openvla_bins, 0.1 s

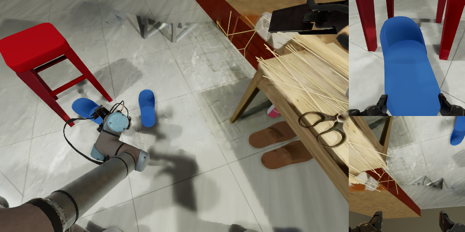R 216 -160 267, 2 -45 89, -100 0 2, 88. L -371 27 863, -51 1 86, 63 -68 38, 78. Camera 857, -3 -51 -86

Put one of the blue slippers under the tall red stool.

128 128 128 128 128 128 255 125 124 133 127 131 129 168
